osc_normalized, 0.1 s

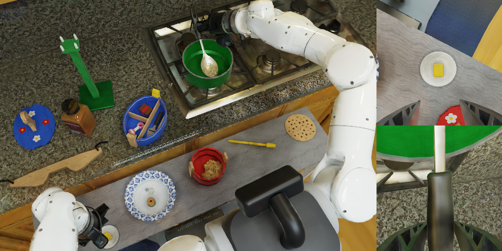R 738 -194 194, 74 37 -56, -25 93 28, 23. L 226 399 40, 0 1 -100, -44 90 1, 40. Camera 1 194 977, 42 -20 -89, -43 -90 0

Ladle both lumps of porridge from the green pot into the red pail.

[0.007, -0.001, -0.031, 0.000, 0.032, -0.001, 0.73, 0.000, 0.000, 0.000, 0.000, 0.000, 0.000, 0.04]
